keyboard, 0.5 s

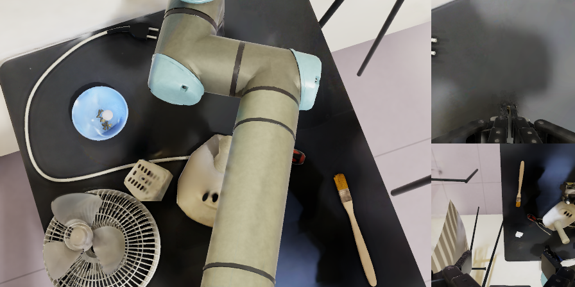R 333 538 30, -12 88 46, -96 1 -27, 88. L -22 934 348, 2 100 -5, 100 -2 -4, 5. Camera 968, 0 98 22, 100 0 0

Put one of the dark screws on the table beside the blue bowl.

L> f9 s1 q1 x5
